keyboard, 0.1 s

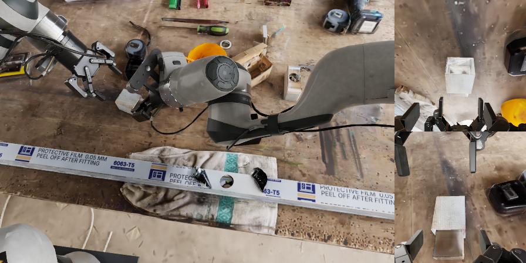R -193 651 429, -64 70 30, 43 0 90, 81. L -261 600 443, 55 81 -22, 38 -1 92, 89. Camera 698, -4 89 45, 100 5 0

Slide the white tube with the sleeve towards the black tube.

R> d11 r2 s3 q1 l1 z8 L> d1 f1 x1
